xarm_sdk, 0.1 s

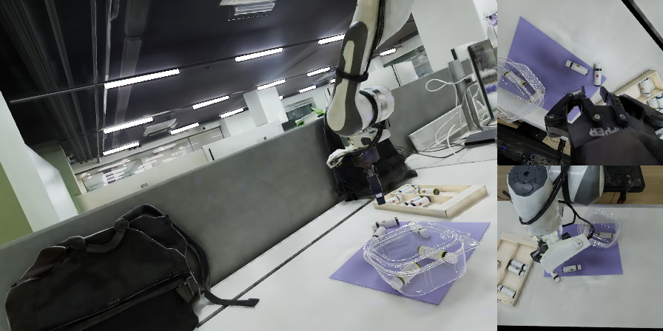R 590 -114 107, 0 1 -100, 58 -81 -1, 42. Camera 70 576 393, 86 -51 -6, -49 -79 -37
arm.set_servo_cartesian([589.9, -113.6, 107.0, -179.7, -0.2, 35.5])
arm.set_gripper_position(406)

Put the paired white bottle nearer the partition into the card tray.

arm.set_servo_cartesian([602.5, -126.3, 90.2, -179.9, 0.2, 37.4])
arm.set_gripper_position(409)
